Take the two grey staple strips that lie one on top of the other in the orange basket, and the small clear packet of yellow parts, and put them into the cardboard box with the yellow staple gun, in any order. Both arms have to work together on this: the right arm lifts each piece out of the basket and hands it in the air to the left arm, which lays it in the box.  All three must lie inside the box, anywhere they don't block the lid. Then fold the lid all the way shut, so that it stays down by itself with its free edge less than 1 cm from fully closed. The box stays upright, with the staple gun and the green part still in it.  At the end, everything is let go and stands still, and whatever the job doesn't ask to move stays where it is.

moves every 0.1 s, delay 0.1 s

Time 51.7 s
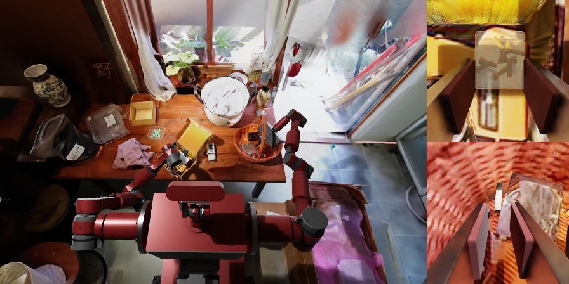C560 R572820421442575467456505589018e601760369 L462823403520595524578499438036e397798345

R495504497
R495505497500499500500
R496505497
R496504498
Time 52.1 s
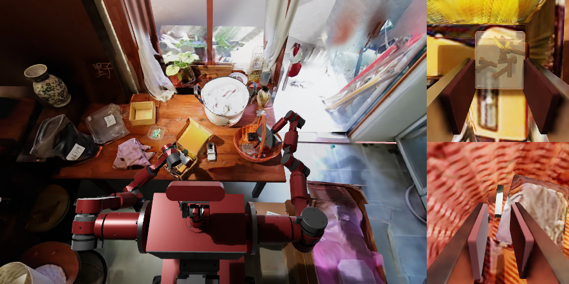C560 R570821420442574466455505589018e599761369 L462823403520595524578499438036e397798345

R496504498
R497503498500499500500
R497503499e500499501
R498503499 Le505502497
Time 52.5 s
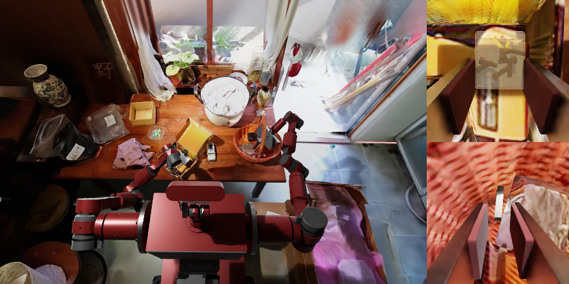C560 R569823419443575466454505589018e598762368 L462823403520595524578499438036e397798344

R498502499 Le506502497
R498502499
R498502499
R498502499
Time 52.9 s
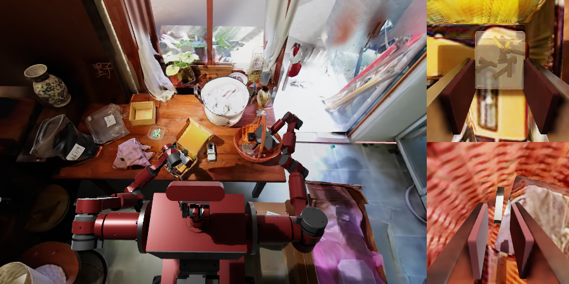C560 R568824419443575466454505588018e597763368 L462823403520595524578499438036e398799344

R498502499500499500500
R498502499
R498502499
R498502499
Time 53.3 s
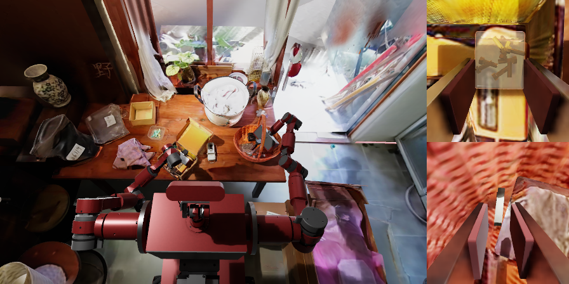C560 R567824418443574465453505588018e597763368 L462823403520595524578499438036e398799344

R499502499
R499502499
R498502499
R498501499
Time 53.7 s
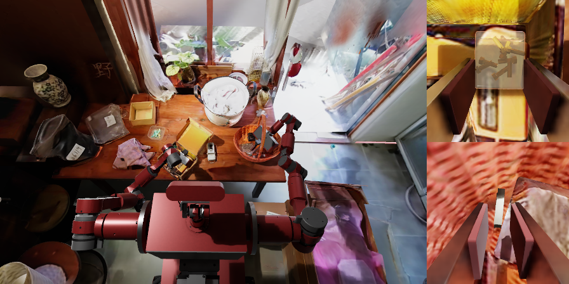C560 R567825418443575465453505588018e596764368 L462823403520595524578499438036e398799344

hold
hold
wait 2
R497504498 L500501500
R494508496 L500503500
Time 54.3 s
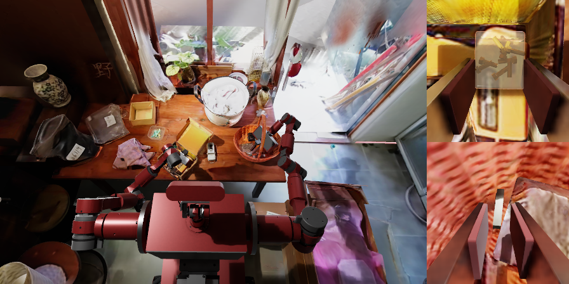C560 R566826418443575465453505588018e595765367 L462823403520595524578499438036e398799344

R493510495 L500502500500500501514
R494509495 L500501500500500501513
R494508495
R494507496
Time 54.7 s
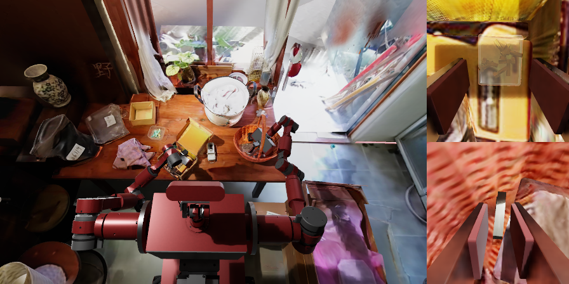C560 R564829416443575465453505588018e593768365 L461824403519595523579499438049e399799343

R496506497 L500494500
R497505497 L500488500
R498503498 L500486500
R499502499 L500487499
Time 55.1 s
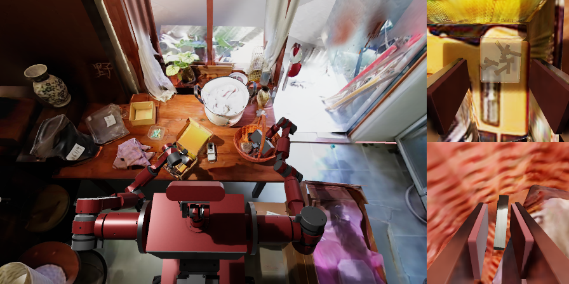C560 R562831415443575465453505588018e591770364 L461822403519595524578500438049e399798345

L500488499
R499500500 L500489500
R499500500 L500490500
R499501500 L501491500
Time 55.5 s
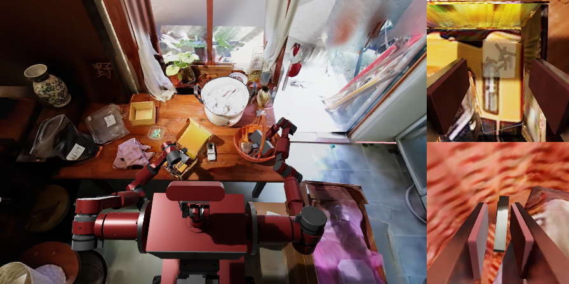C560 R562832415443574465453505588018e591770364 L461817402519595524578500438049e401796347

L501494500
L501494500
L501494499
L501494499
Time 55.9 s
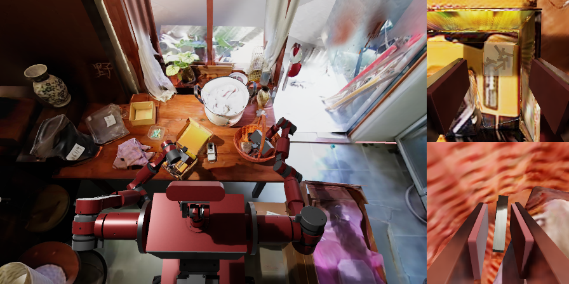C560 R562832415443575465453505588018e591770364 L461814402519595524578500438049e402795348

L500494500
L501495500
L501496500
L501496500
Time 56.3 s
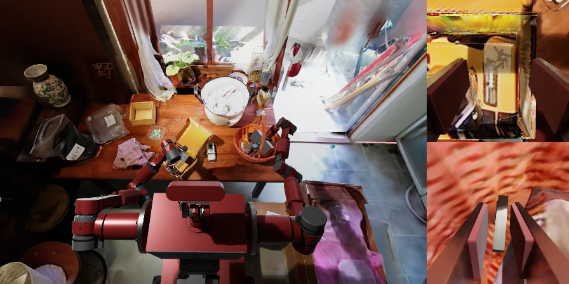C560 R562832415443575465453505588018e591770364 L462812402519595524578500438049e403794349

L501496500
L500496500
L500497500
L500497500
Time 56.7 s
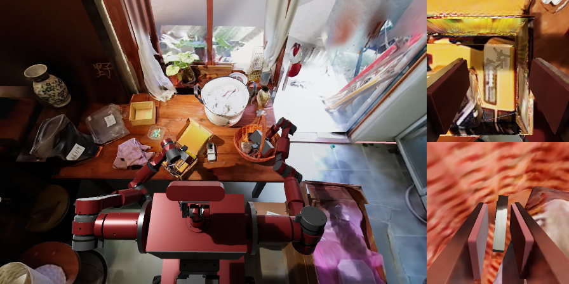C560 R562832415443575465453505588018e591770364 L462810402519595524578500438049e404794349

L501497499
L501498499
L500498500
L500497500
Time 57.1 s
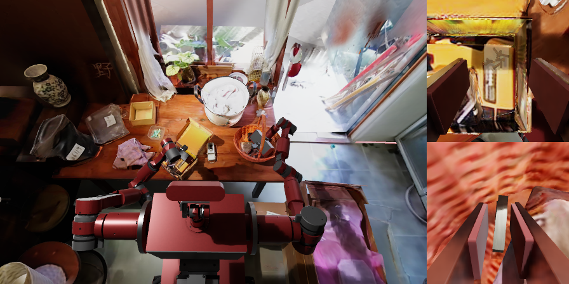C560 R562832415443575465453505588018e591770364 L462809402519595524578500438049e404793350

L501497500
L501498500
L500498500
L500497500
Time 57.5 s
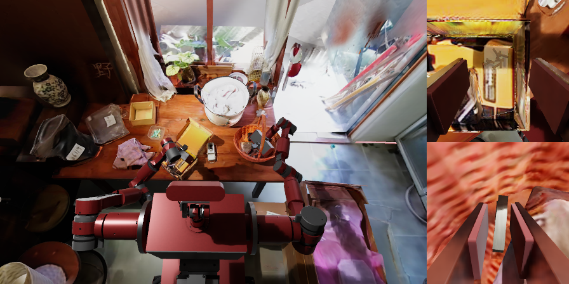C560 R562832415443575465453505588018e591770364 L462808402519595524578500438049e405793350

L501498500
R500500499500499500482
R500500500500499500482
R500500500500500500492
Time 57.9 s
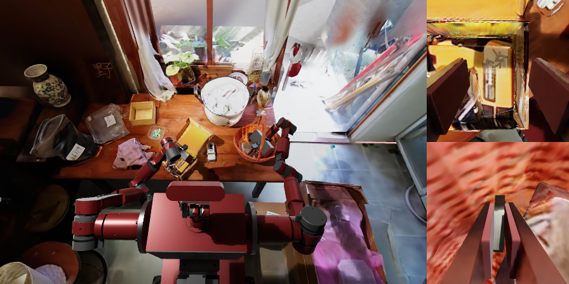C560 R561832415443575465453505588008e591770364 L462807402519595524578500438049e405793351

R500500500500500500493
R500500500500500500492
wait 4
R503494502 L502496500499498495494
R507488504 L504492501497496490494
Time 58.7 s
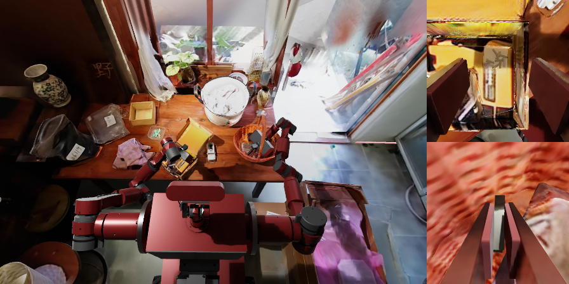C560 R561832415443575465453505588008e592769364 L462807402520595524579499438047e405793350

R517479509498505501493 L505490502497496489500
R525472514496510501493 L506490501497496489500
R530468516496512502493 L506490501497496489500
R530467516496513502493 L506490502497496489500
